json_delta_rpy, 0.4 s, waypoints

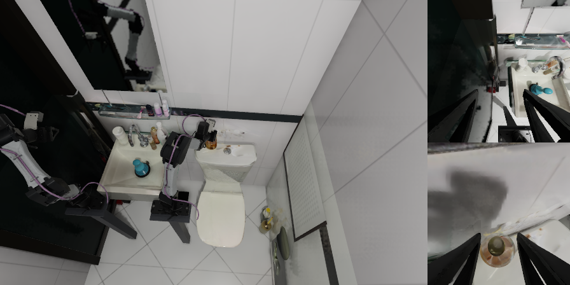R 490 -411 196, 79 -29 -54, -34 -94 1, 56. L 217 324 494, 74 0 -67, 0 -100 0, 72. Camera -338 -482 1302, 56 4 -83, 7 -100 0

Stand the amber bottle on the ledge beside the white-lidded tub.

{"right": {"position": {"x": -0.4, "y": 0.7, "z": -17.1}, "rotation": {"roll": 1.0, "pitch": 2.4, "yaw": -0.5}, "grip": 0.62}, "left": {"position": {"x": 0.1, "y": -0.2, "z": 0.0}, "rotation": {"roll": -0.1, "pitch": 0.0, "yaw": -0.1}}}
